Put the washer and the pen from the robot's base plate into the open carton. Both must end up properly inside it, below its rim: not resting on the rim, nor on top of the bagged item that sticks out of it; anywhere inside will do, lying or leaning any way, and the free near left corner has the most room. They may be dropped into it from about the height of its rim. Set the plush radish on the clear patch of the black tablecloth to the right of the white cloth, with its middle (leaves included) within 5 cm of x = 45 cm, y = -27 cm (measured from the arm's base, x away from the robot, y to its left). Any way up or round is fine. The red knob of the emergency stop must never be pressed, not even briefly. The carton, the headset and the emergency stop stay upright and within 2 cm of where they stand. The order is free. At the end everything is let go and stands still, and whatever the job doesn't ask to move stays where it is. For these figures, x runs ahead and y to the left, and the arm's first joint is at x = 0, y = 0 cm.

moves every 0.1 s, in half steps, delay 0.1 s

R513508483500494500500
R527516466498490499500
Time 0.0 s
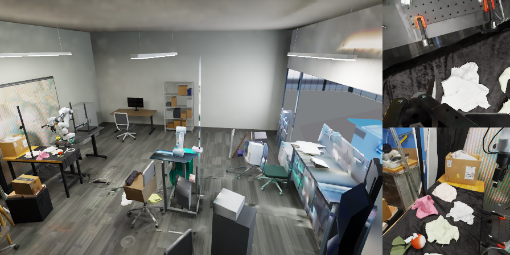C520 R000911999503600508589501455088e000821999

R551532432499480498500
R574546403499472496500
R591556381500464492500
R600560365503460490500
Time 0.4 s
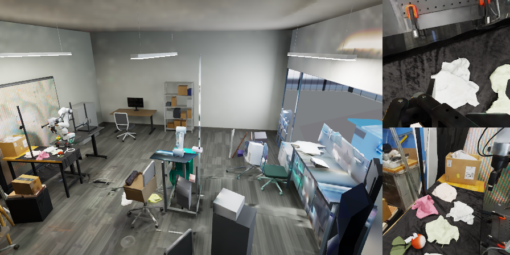C520 R000915999501600506593501464088e000816999

R605564356503456488500
R606566352506452487500
R607570350505456489500
R607572348505458491500
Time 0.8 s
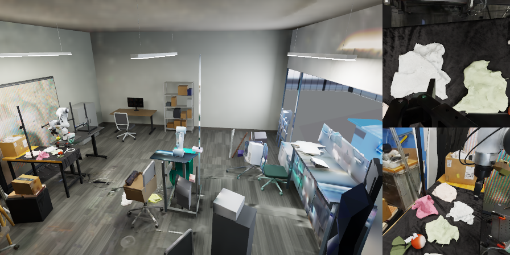C520 R000923999503600506599498485088e000809999

R609574349502462494500
R609574351499464498500
R604576351496464501500
R602576351495464503500
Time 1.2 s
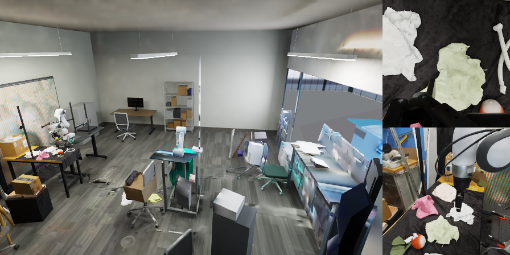C520 R000933999504600506600496504088e000808999

R600576350495466503500
R600578350495468503500
R598578352493468502500
R597580354493470502500
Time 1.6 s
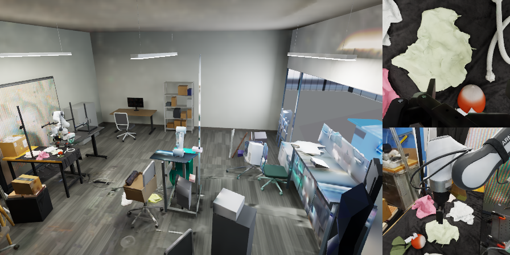C520 R000944999502600504597497523088e000816999

R587574367493472502500
R579568379493476502500
R558556402495480503500
R542546421495484503500
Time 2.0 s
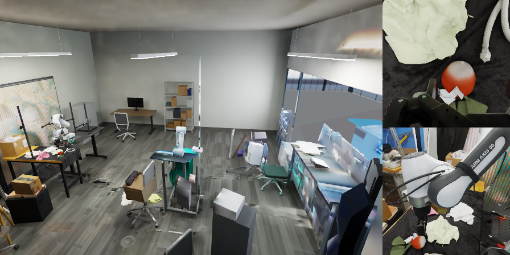C520 R000955999501600502593498536088e000827999

R522528446497488503500
R508514465497492503500
R498502479497494503500
R496494486499496504500
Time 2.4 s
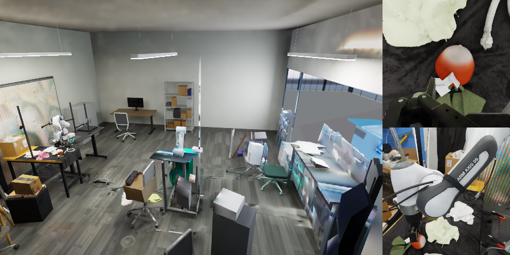C520 R000960999502600501592498540088e000834999

R495492490499496504500
R495494490499496504500
R493496494
R495500496
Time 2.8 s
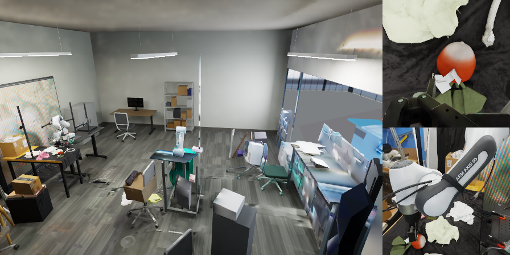C520 R000959999501600500591499541088e000835999

hold
hold
hold
hold
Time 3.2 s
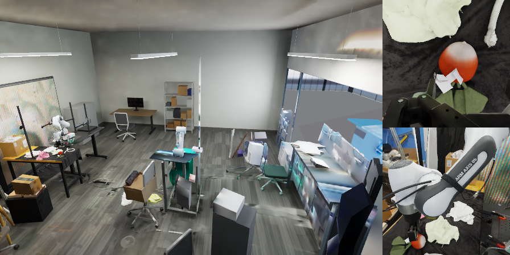C520 R000960999500600500591500541088e000835999

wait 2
R500518500
R499538498
R497562495
R498580491
R500590487
R502592486
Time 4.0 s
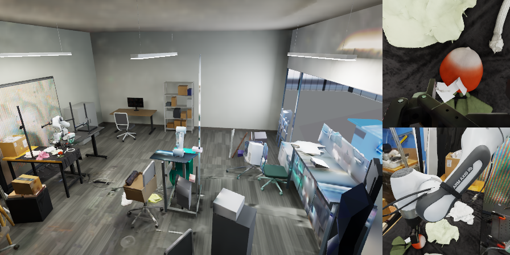C520 R000968999499600502591500542088e000839999

R505590485
R506586485
R508572486
R508558486
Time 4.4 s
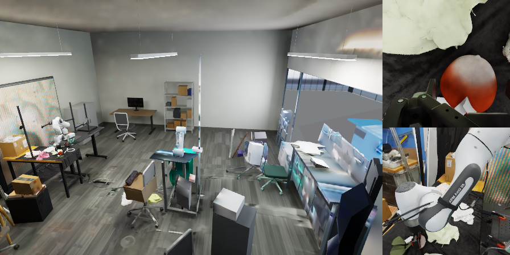C520 R000981999499600502590500543088e000846999

R508534488494504498500
R508516488494504498500
R507504490494504498500
R505498491496504499500
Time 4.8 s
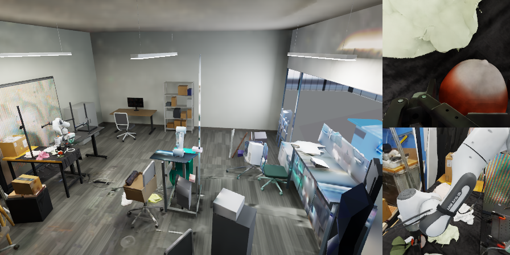C520 R000988999499600502590500543088e000850999

R504498493496504499500
R504500493496504499500
R504500495
hold
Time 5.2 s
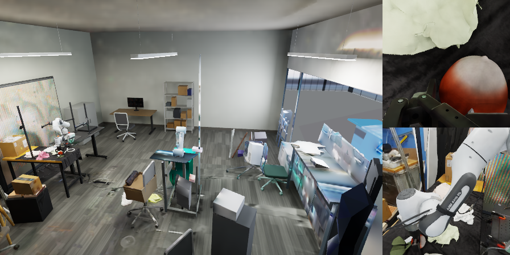C520 R000987999500600501590500543088e000851999

hold
hold
hold
R499500504500500500460
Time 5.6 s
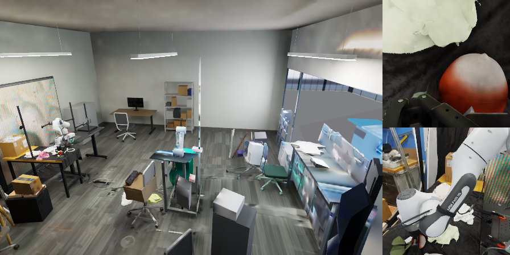C520 R000987999500600500591500542088e000851999

R499500504500500500460
R499500504500500500460
R499500504500500500460
R499500504500500500460
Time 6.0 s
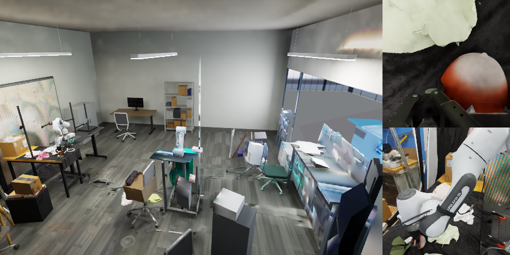C520 R000987999500600500591500542068e000851999

R499500504500500500460
R499500504500500500460
R499500504
R499500504
R499500504
R499500504
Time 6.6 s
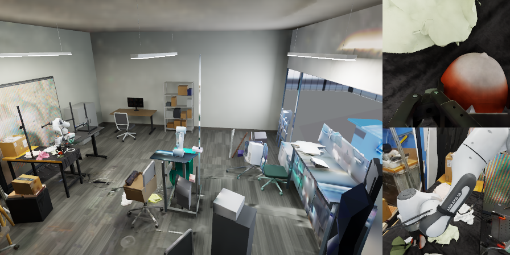C520 R000987999500600500591500542068e000851999

R499500504
R499500504
R499476504
R498452506
R487424509
R476398512
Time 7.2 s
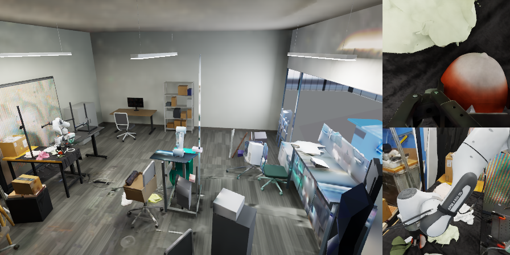C520 R000986999500600499591500542068e000849999

R439384522
R405380532504502499490
R373390550506504495490
R355404561506504493490
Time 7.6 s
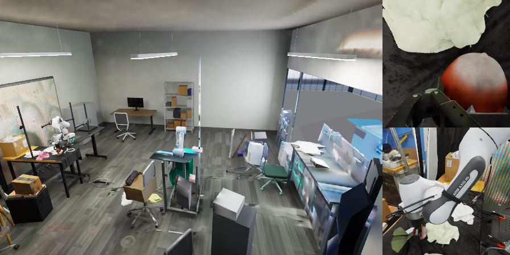C520 R000972999498600497592503540068e000839999

R348422576506504493490
R350436585504504493490
R357448589502506492490
R361458588500506492490
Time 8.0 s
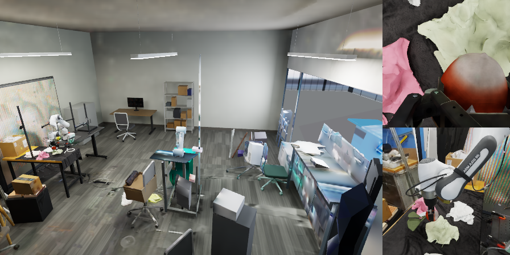C520 R000963999497600500593502536068e000828999

R361466588500506492490
R359472588498506493490
R358480587497506495490
R358484585497506495490
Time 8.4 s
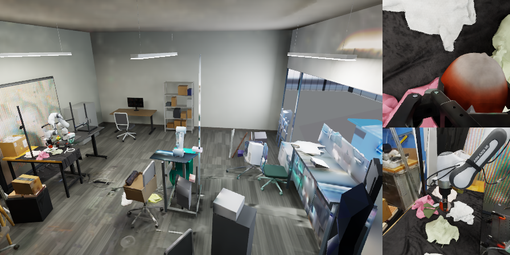C520 R000961999499600502595501531068e000820999

R361490584497506495490
R361494582495506494490
R362500580495506494490
R362504578495506496490
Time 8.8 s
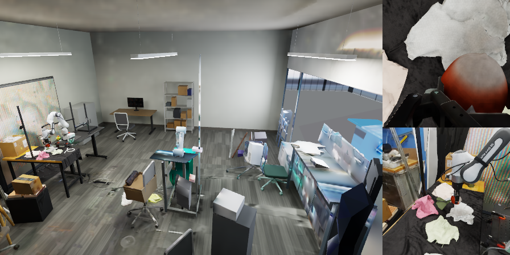C520 R000963999499600503597500526068e000817999

R360510578495506496490
R361514576495506496490
R361518574495506496490
R360524571494506498490
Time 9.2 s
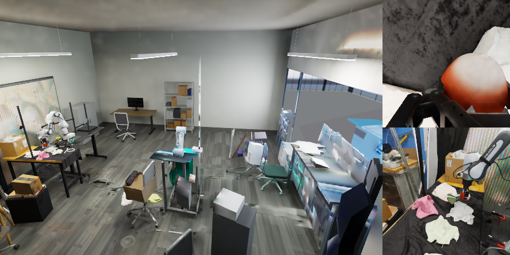C520 R000966999499600503598500520068e000816999

R361534569494506498490
R359546569494506498490
R362556566495506496490
R364564560494506498490
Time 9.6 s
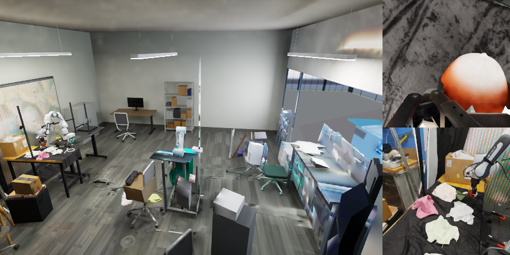C520 R000971999499600502599501515068e000818999

R379568544494504498490
R391570530
R418566509496500499490
R437560494
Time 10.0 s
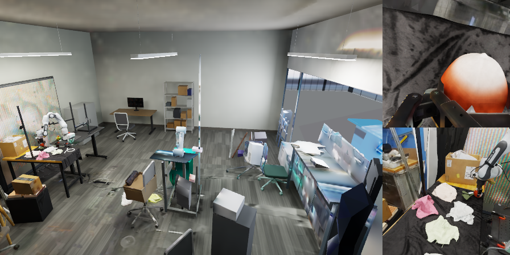C520 R000980999499600502599501511068e000823999

R458542479
R471524473
R475510472494498498490
R477502472494498498490
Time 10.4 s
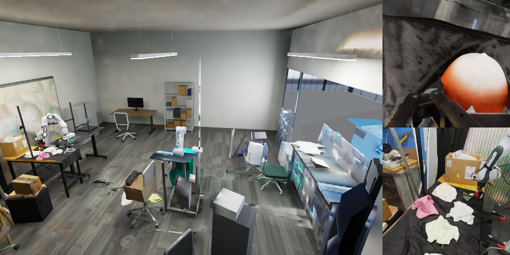C520 R000986999499600502599500511068e000827999

R479500473494498498490
R478500475494498498490
R483502478
R491504487
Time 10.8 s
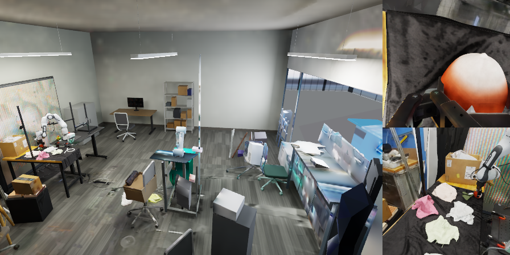C520 R000986999499600500599501511068e000828999

R498504493
hold
hold
R504498501
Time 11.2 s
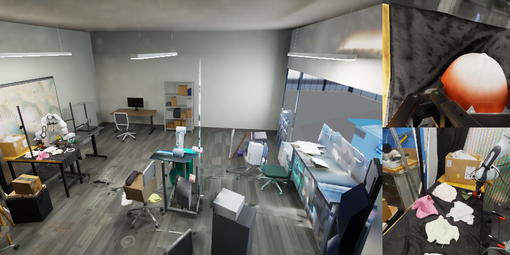C520 R000987999500600499599500511068e000829999

R503498503
R501498502
R501496502
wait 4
R501496502500500500521
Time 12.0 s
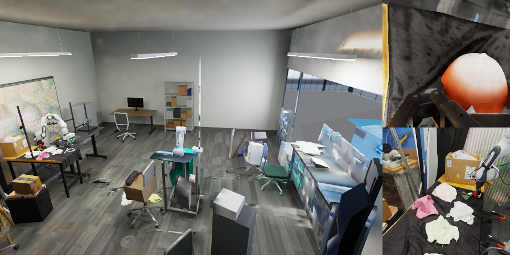C520 R000987999500600499599500511068e000829999

R501496502500500500521
R501496502500500500521
R502496501500500500514
R502498501500500500505
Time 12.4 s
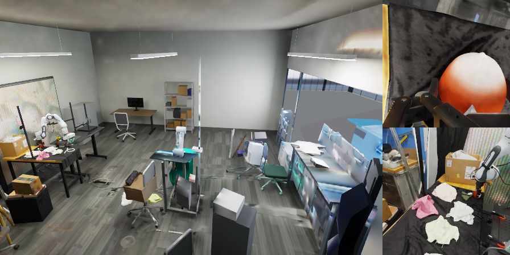C520 R000987999500600499599500511086e000829999

hold
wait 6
R500476500
R500454500
R501422504502498501500
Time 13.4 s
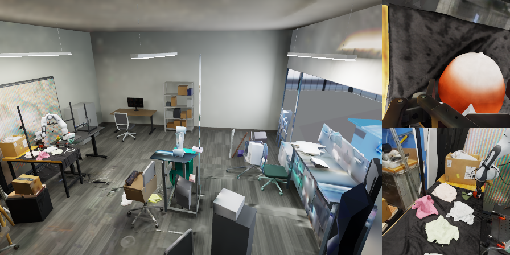C520 R000986999500600500599500511089e000828999

R503396509
R510392530504492501500
R516398551506488502500
R528418588512480503500
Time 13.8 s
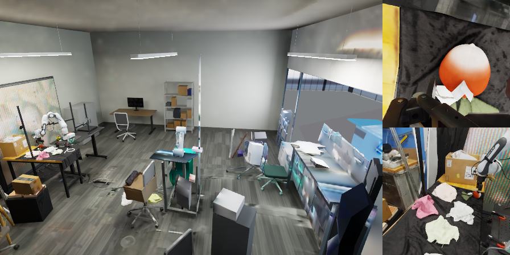C520 R000973999501600500599499513089e000821999

R538436613515474505500
R550462642517468505500
R558480657519466506500
R567502663516466503500
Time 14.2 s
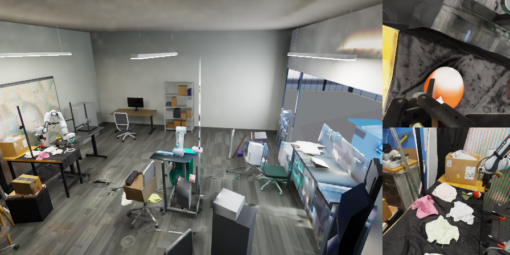C520 R000964999501600507597498525089e000813999

R572514659514468502500
R571522648509470498500
R569526641505472497500
R556522621501476496500
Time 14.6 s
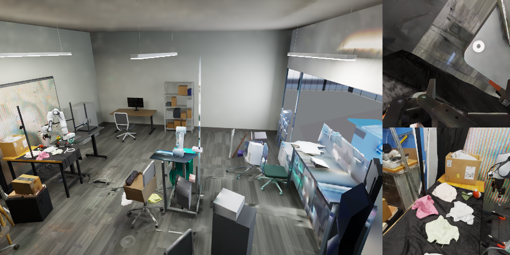C520 R000967999502599516592492539089e000810999

R546520605499478498500
R531514580498482499500
R519510562498484499500
R504504535498488501500
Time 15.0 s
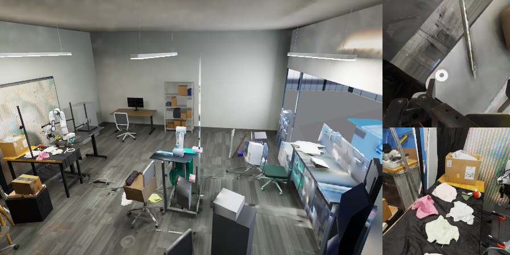C520 R000971999505598518587487547089e000809999

R494498515497492503500
R487496502498494506500
R484496499498496506500
R484496499498496506500
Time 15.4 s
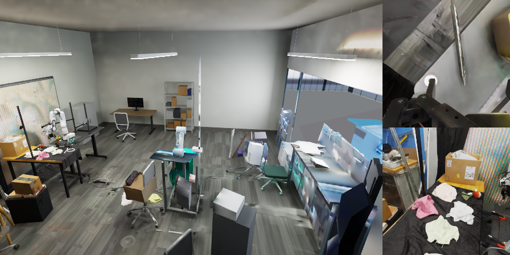C520 R000972999505598519585486550089e000809999

R484498499498498506500
R485498500
R489498501
R494500500
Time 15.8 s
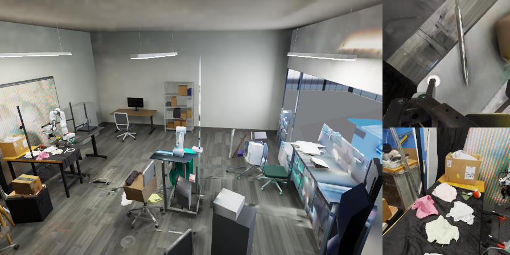C520 R000971999503598518585488552089e000809999

R496500499
hold
hold
hold
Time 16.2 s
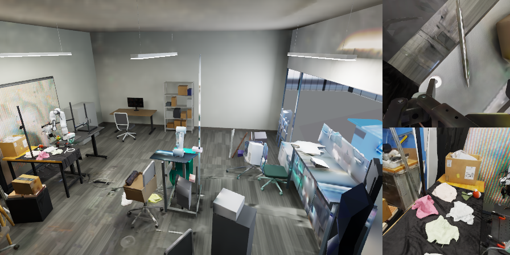C520 R000971999502598518585489551089e000809999

R497516510498502501460
R494532519496502501460
R498554527492502500460
R504572530490500499460
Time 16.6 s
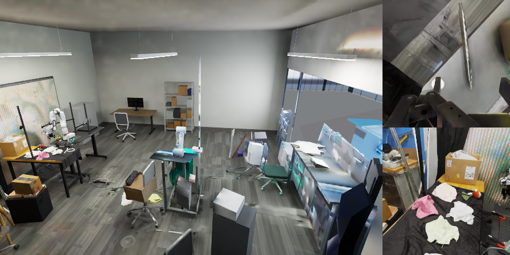C520 R000972999500599516586491551071e000809999

R509574526492500498464
R508572521495500496473
R502558515497500497483
R495546509501498498492
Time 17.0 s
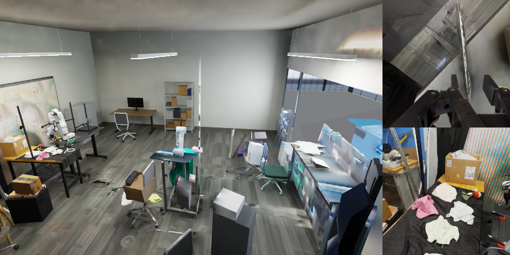C520 R000980999500599510586495551034e000813999

R494532505
R494522500e469518478
R494516500
R496512501
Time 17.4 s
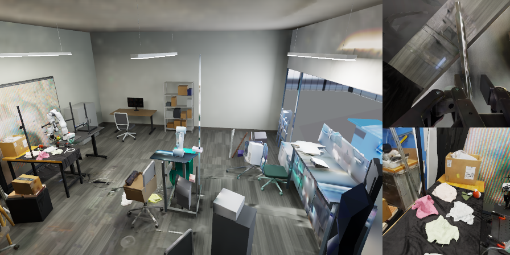C520 R000983999500600510586495552030e000816999

R495510503
R497510503
R497510503
R499508502
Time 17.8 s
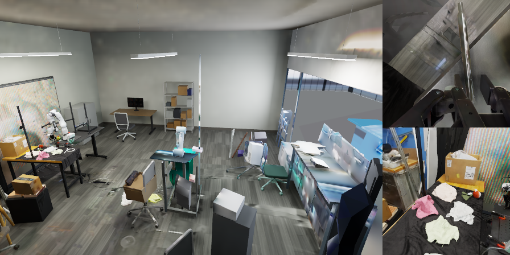C520 R000984999500599510585495552030e000816999

R501504498
hold
hold
hold
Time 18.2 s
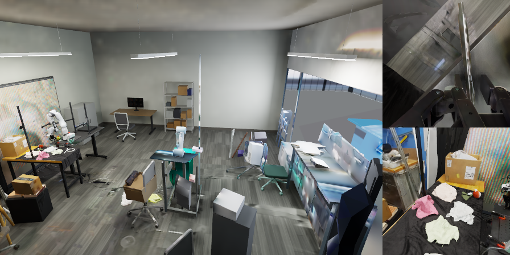C520 R000985999501599511585494552030e000817999

hold
hold
R500498500500502500470
R500498500500500500470
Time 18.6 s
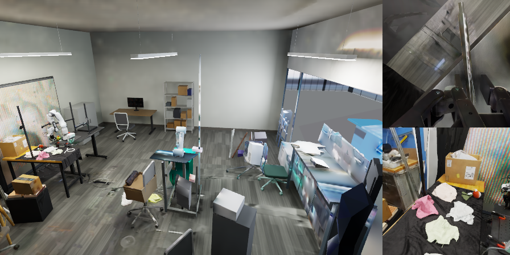C520 R000985999501599511585494552029e000817999

R500498500500500500473
R500498500500500500483
R500498500500500500491
R500498500500500500491
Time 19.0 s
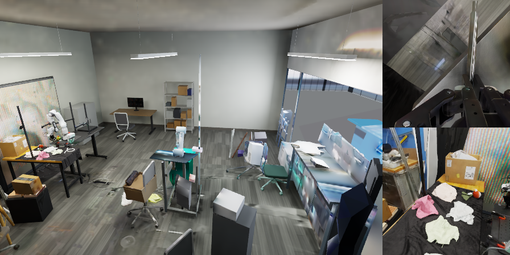C520 R000985999501599511585494552010e000817999

R500498500500500500491
hold
hold
hold
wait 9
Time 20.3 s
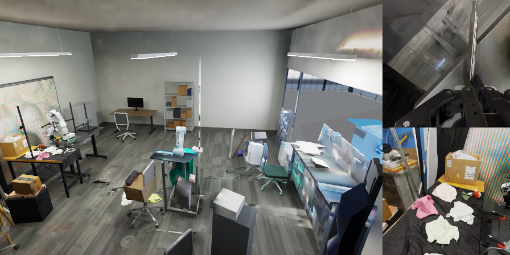C520 R000985999500599511585494552010e000817999

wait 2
R502496501
R502492501
R501478498
R499468496
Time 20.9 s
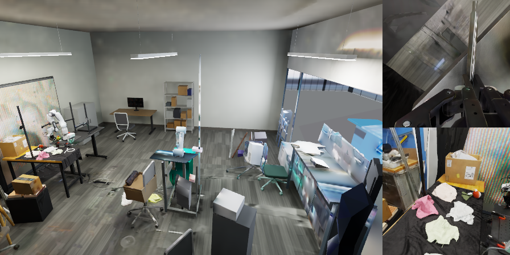C520 R000984999501599511585493552010e000816999

R500448479
R501432463500502500491
R500404429501502502491
R498384401
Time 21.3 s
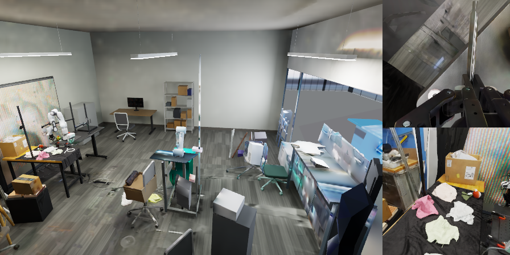C520 R000979999503599512586492550010e000812999

R492368377503500505491
R486362363502500507491
R475364353500500508491
R463368349498502508491
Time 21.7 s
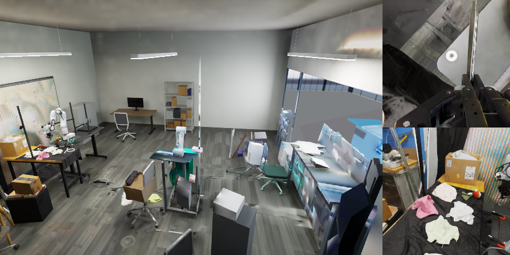C520 R000961999502599514586491550010e000807999

R451376348496504507491
R443382348494506507491
R433390347494508507491
R424396346492510506491
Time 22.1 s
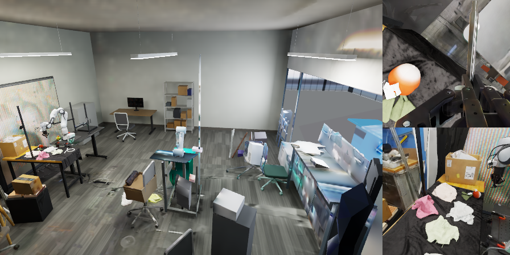C520 R000941999498599511586496551010e000807999

R414402345490510505491
R406408345489510503491
R393416346485510502491
R384422347483512501491
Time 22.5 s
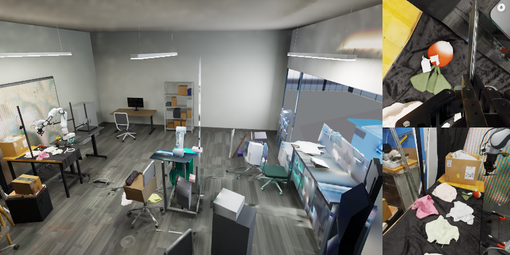C520 R000922999494600504587504549010e000807999

R373430350481512501491
R364434354479512502491
R351440360475512501491
R341444368473512500491
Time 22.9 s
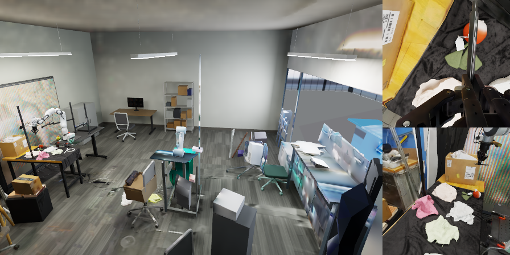C520 R000908999491599492589512545010e000808999

R327450378470512497491
R319456386468512497491
R307466399464512496491
R298476407462514495491
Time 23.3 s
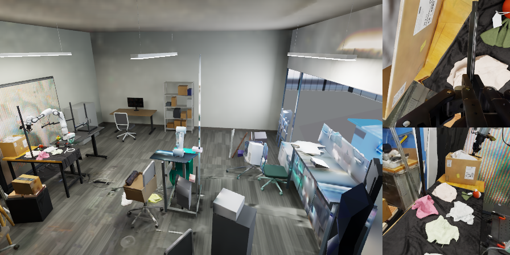C520 R000896999490596475591519537010e000812999

R299496426461516491491
R302512442460518486491
R329534464466518480491
R354550480471520477491
